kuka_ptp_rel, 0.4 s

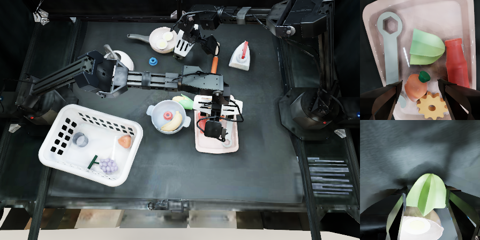R joints -30 33 -8 3 53 169, 253 -2 16, 6 19 -98, -94 33 1, 41. L joints -1 56 -53 -3 79 97, -20 -143 30, -3 -14 -99, 16 98 -14, 52. Camera -318 -13 784, 35 0 -94, 2 -100 0

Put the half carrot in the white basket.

R: GRIP(0.0)
L: PTP_REL {A1 -0.02, A2 1.14, A3 -0.39, A4 0.11, A5 -0.72, A6 0.02}
